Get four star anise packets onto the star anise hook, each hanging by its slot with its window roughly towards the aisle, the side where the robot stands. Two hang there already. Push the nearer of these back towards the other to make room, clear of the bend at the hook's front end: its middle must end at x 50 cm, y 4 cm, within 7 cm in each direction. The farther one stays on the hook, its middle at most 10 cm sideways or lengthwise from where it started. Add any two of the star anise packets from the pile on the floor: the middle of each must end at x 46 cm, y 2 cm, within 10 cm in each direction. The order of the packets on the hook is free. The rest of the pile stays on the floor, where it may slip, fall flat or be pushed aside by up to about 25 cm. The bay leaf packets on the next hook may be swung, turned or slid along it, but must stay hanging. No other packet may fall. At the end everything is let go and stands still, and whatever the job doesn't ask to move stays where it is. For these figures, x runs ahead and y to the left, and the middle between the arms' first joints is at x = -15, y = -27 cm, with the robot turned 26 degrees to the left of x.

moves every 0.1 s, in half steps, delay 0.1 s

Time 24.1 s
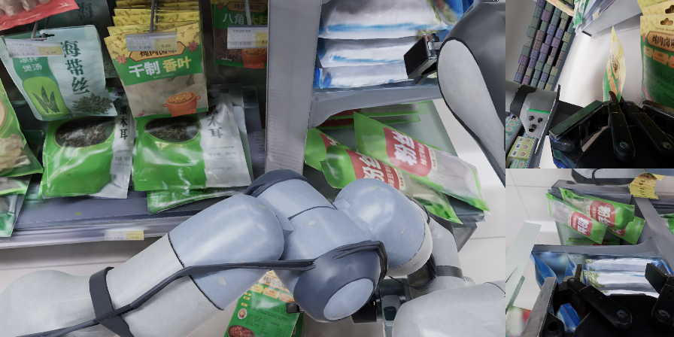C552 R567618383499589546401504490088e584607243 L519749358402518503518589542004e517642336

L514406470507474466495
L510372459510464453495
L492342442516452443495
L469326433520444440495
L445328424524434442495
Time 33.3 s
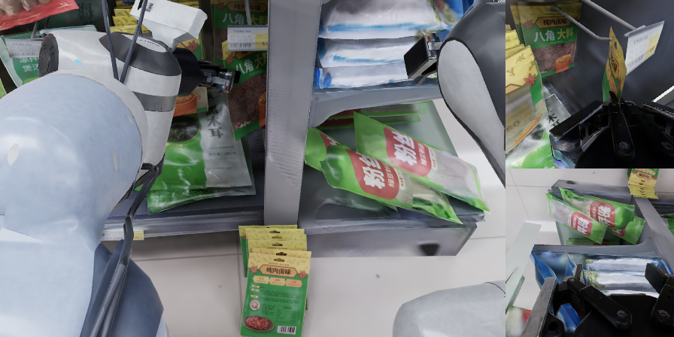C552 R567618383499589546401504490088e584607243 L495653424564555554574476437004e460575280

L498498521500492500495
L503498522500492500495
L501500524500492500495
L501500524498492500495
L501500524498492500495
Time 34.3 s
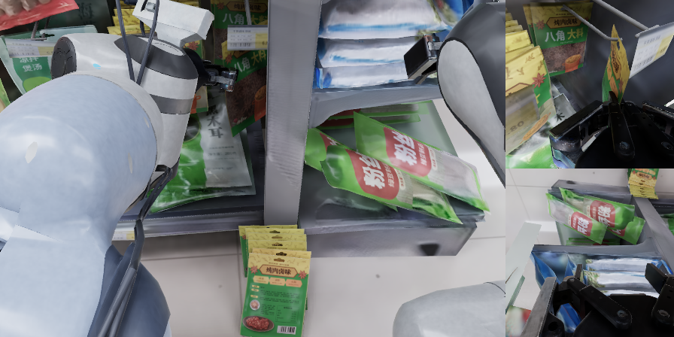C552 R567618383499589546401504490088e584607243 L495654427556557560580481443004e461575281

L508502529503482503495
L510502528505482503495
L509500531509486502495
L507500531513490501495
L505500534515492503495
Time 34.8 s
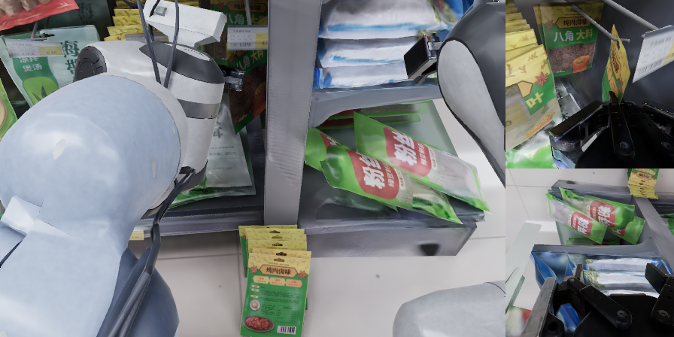C552 R567618383499589546401504490088e584607243 L495656429548557567586486451004e462575283

L504500536517492504495
L504500538517492504495
L504498536515494503495
L502496536513496503495
L500496537513496503495
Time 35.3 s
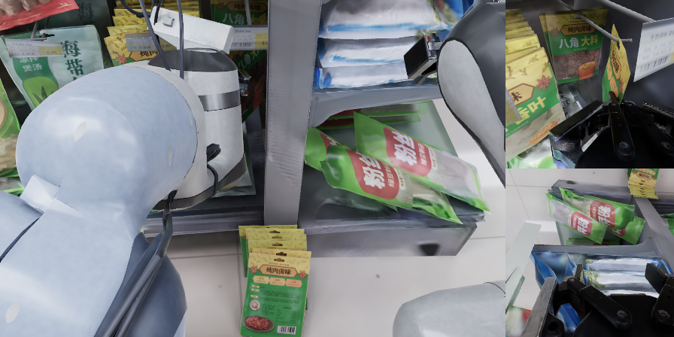C552 R567618383499589546401504490088e584607243 L496657432543551575589493454004e463574286

L498496539515494503495
L498496539517494502495
L498494539517494502495
L500494539517494502495
L502492536515496501495
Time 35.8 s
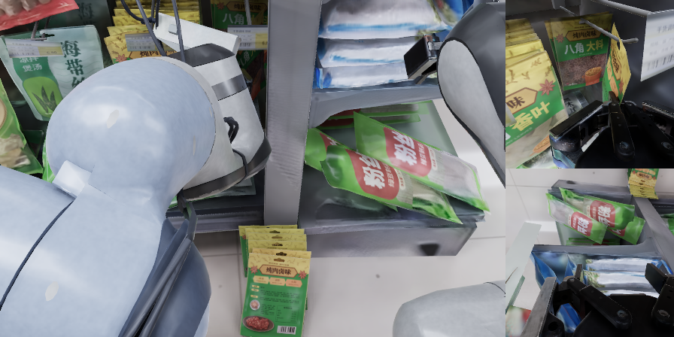C552 R567618383499589546401504490088e584607243 L496659436538545581590500457004e467575290

L502490536512498499495
L500488537508500498495
L498486537
L499486535
L500486531
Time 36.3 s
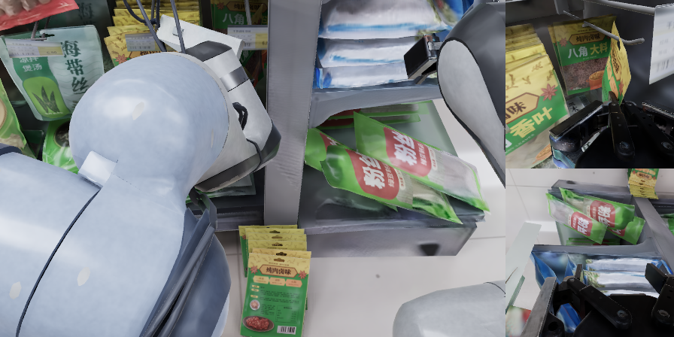C552 R567618383499589546401504490088e584607243 L495659439536542583591503459004e470575292

L502486526
L501486524
L501486522
L501486522
L502486518
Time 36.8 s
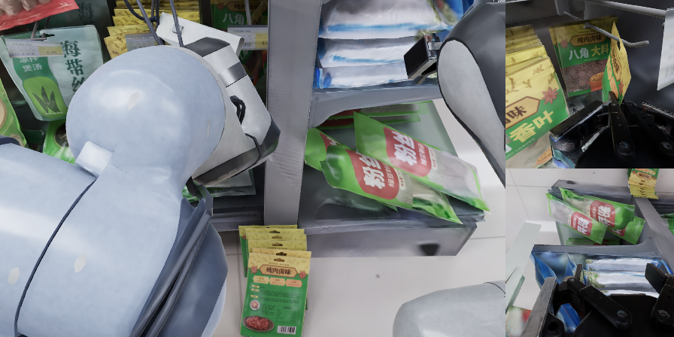C552 R567618383499589546401504490088e584607243 L495659440536542583591503459004e469575294

L501490514
L502494508
L501494504
L500494502
L502494500
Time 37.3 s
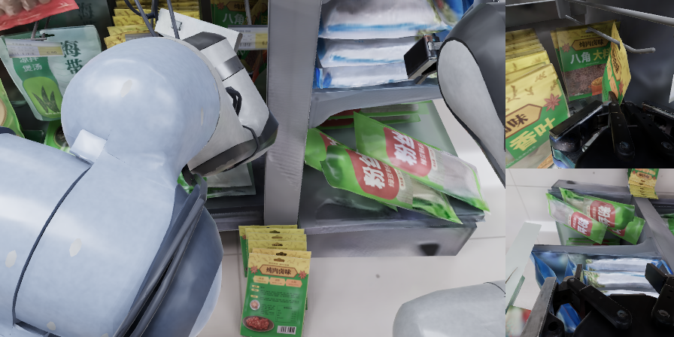C552 R567618383499589546401504490088e584607243 L495658442537541583591502458004e469575296

L502494500
L495488487502500500533
L490482472502500500533
L479478451500500500533
L472478426500500500523
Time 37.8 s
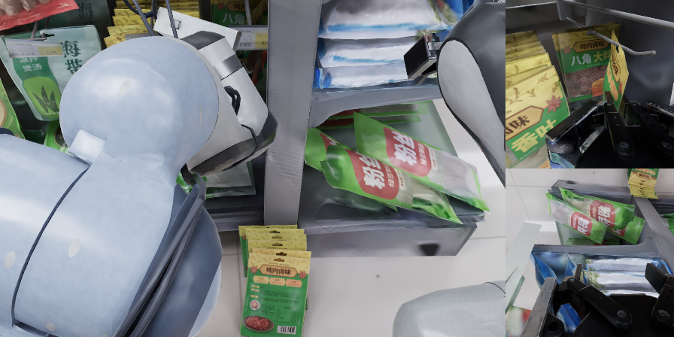C552 R567618383499589546401504490088e584607243 L495657443537540584591502459020e469575295

L465520415495506513511
L461556412493512524500
L457604407488522537500
L458636403483532547500
L470660392481544553500
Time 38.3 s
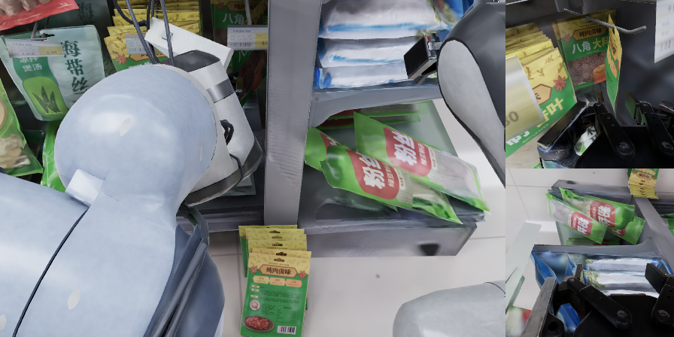C552 R567618383499589546401504490088e584607243 L490662434537546581588511453037e469576288

L485670383479552556500
L502674377479560556500e487494523
L511674373479566556500e480490541
L523670368479574554500
L532666364478580550500
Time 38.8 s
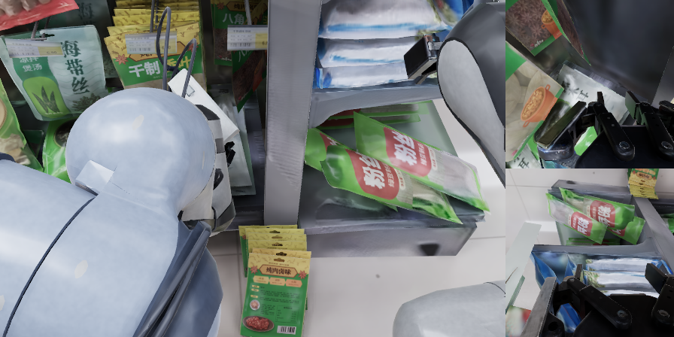C552 R567618383499589546401504490088e584607243 L489690416542566563560532427037e468575291

L537658359480586547500
L537652357482590547500
L533642358485594546500
L528634363487594544500
L527624367488596539500
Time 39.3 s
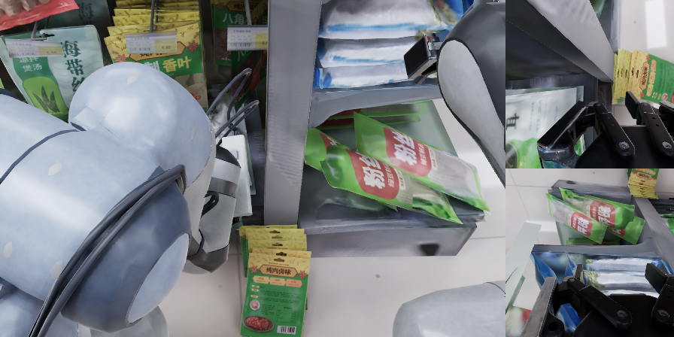C552 R567618383499589546401504490088e584607243 L498715394546583533503535406037e462574306

L528616373490596537500
L530606383491596533500
L536596390492596530500
L541588395496598528500
L535582398498596527500
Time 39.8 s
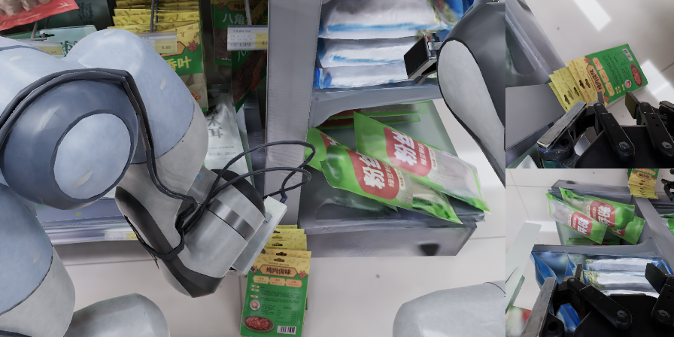C552 R567618383499589546401504490088e584607243 L505733375537593503441526423037e453577329

L529576400500596529500
L524568405502596528500
L528556410504598528500
L536546419502598526500
L544538429501598524500
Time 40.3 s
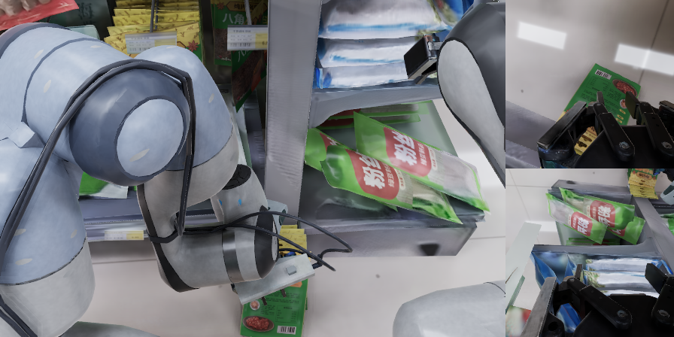C552 R567618383499589546401504490088e584607243 L512745362522597486407516468037e462583338

L552536438501598524500
L556534445499598525500
L557534451498596527500
L557532459497596531500
L558530467497596533500
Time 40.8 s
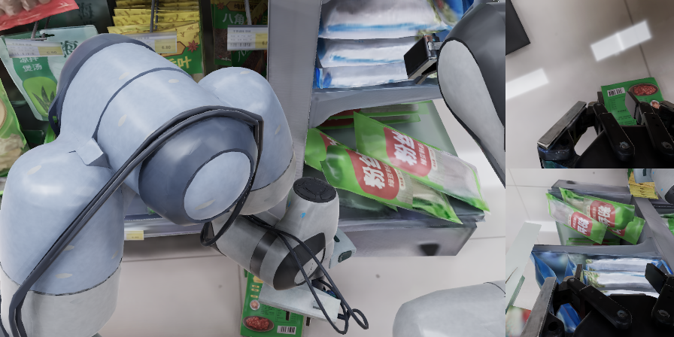C552 R567618383499589546401504490088e584607243 L525750351495598480407503536037e479587333

L555528480494594538500
L553526491492594541500
L545526509487594546500
L540526522486592550500
L530528534479588554500
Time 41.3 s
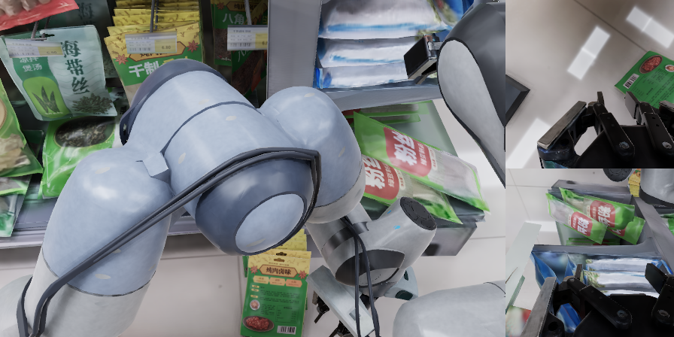C552 R567618383499589546401504490088e584607243 L537750348464592485444491582037e493596332

L523532542475584556500
L515536550468580560500
L508538554464578561500
L504542554457572558500
L502542555453570557500
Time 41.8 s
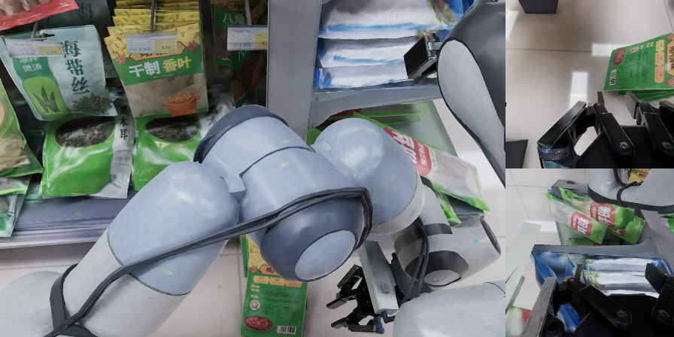C552 R567618383499589546401504490088e584607243 L541752355430572493493503600037e508617334

L497540554447566557500
L497536552444562555500
L494534548442558553500
L491534545442554552500
L488532537447548548500
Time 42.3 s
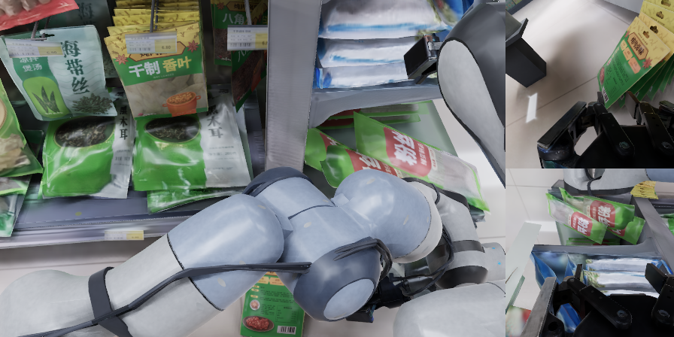C552 R567618383499589546401504490088e584607243 L538756363410544499522546586037e518646335

L486528532452542545500
L489522523465534536500
L490516519476528530500
L498508517490522521500
L503500516501518514500
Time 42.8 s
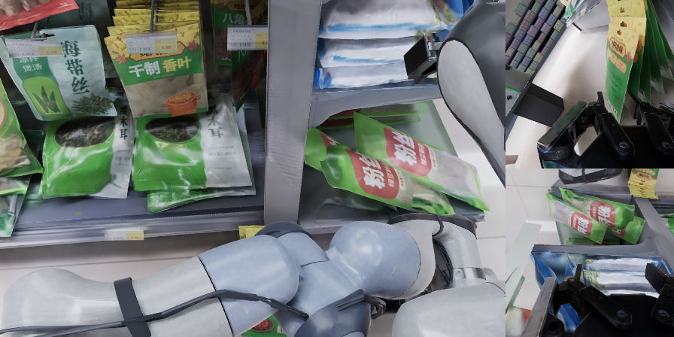C552 R567618383499589546401504490088e584607243 L534761366403524505522576561037e518670330

L507494515508516509500
L507492515510514506500
L505490515510514506500
L503490514510514508500
L502494508508512507500
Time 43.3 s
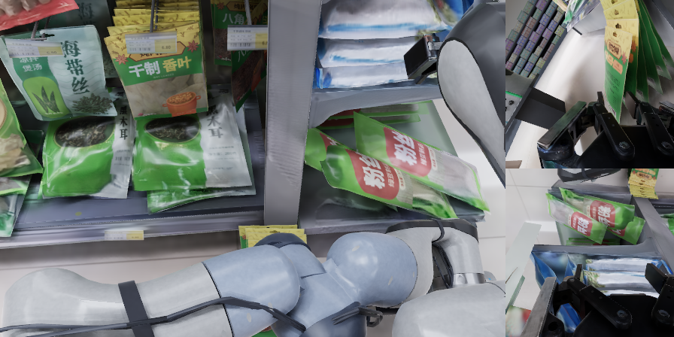C552 R567618383499589546401504490088e584607243 L534761367403523506522578559037e518675329

L501498504505510505500
L500502502503506503500
L497502503
L497502503
L497500503
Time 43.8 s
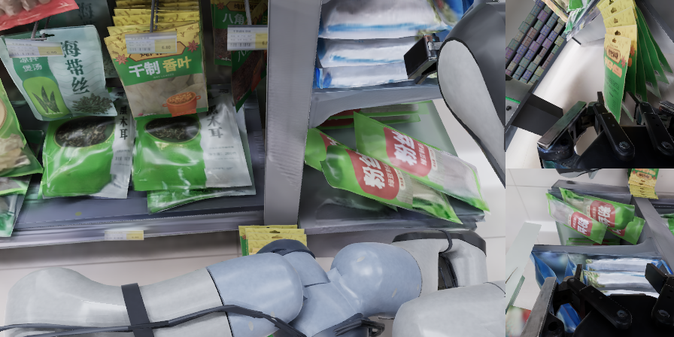C552 R567618383499589546401504490088e584607243 L535760368403519513523576560037e519676326

L498500502
hold
hold
hold
hold
hold
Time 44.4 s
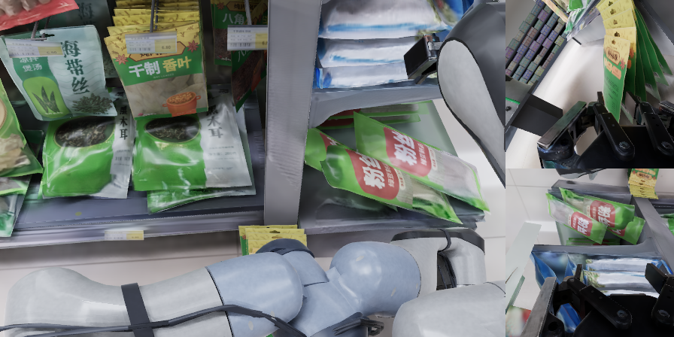C552 R567618383499589546401504490088e584607243 L535760369403519513523576560037e518676327

L501500496
L501500496
L491506498
L480510502500498498500
L467514507
L457514507
L452508504
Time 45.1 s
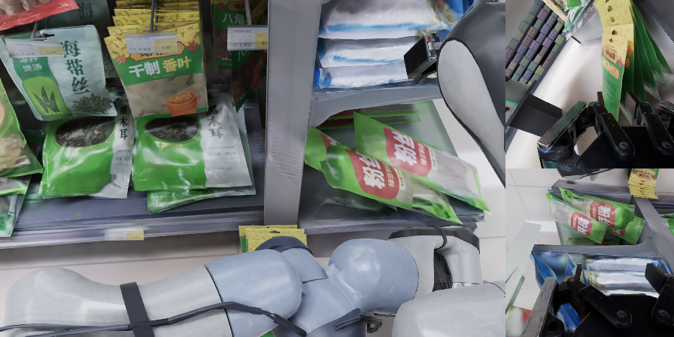C552 R567618383499589546401504490088e584607243 L533762370403520512523577559037e518675328

L449500501
L453494498
L452492496
L460492496
L469494497
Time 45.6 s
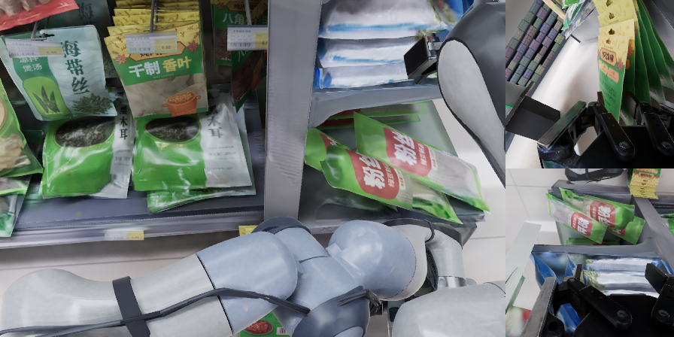C552 R567618383499589546401504490088e584607243 L527764371403520511523577559037e518668332

L474496495
L481496496
L485498497505502497500
L487496497505502497500
L487496497
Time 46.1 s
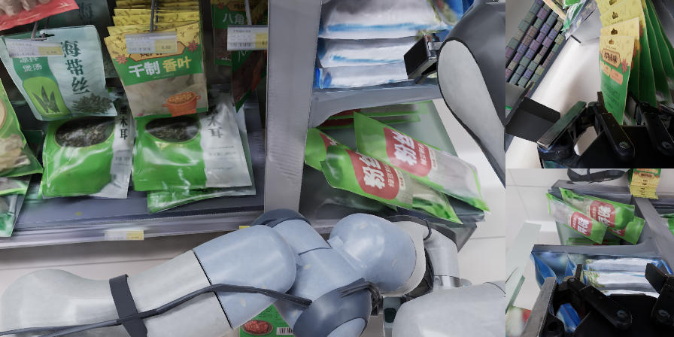C552 R567618383499589546401504490088e584607243 L524764371403520512523577560037e518664333

L487496497
L487498495
L489502494
L493504495
L497504497
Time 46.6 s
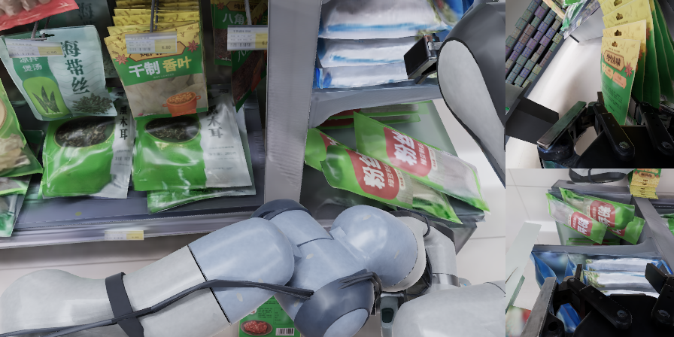C552 R567618383499589546401504490088e584607243 L523763370403521512524576561037e518660334

hold
L504502501
L505502503
L503502503
L502500502500500500462
L502500502500500500462
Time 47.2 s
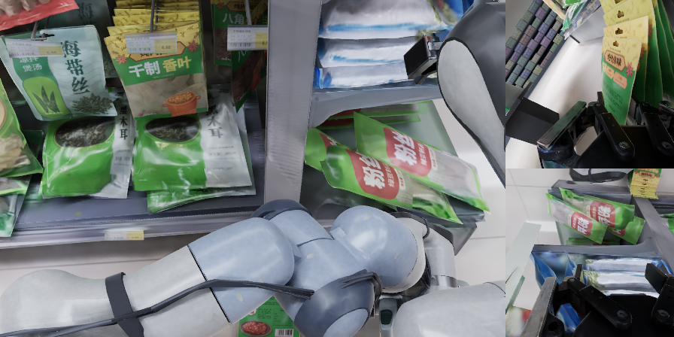C552 R567618383499589546401504490088e584607243 L522763370403520513524576560037e518660334

L502498500500500500462
L502496498500500500477
L500478492500500500491
L497460486500498500494
L494440483500498500495
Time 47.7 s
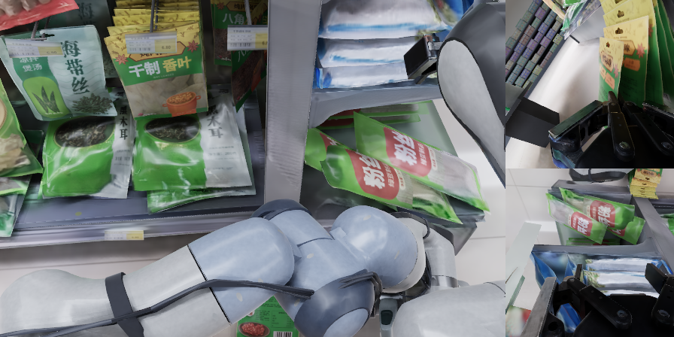C552 R567618383499589546401504490088e584607243 L523763370403520513524576560005e518660334

L492424481500498500495
L488420484
L486424485
L485446487
L485468487
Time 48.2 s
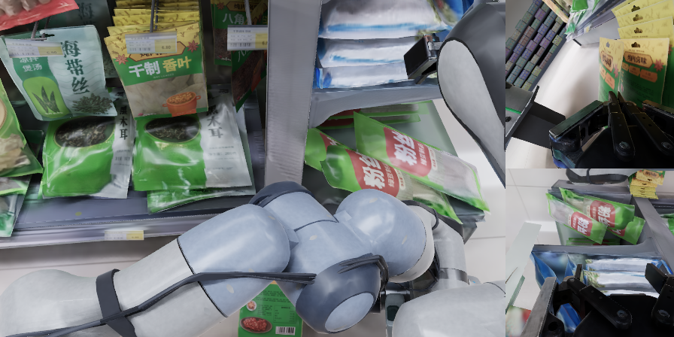C552 R567618383499589546401504490088e584607243 L523752368403521514525575561004e518649335

L485484487
L487494488
L489498488
L492498490
L494496491
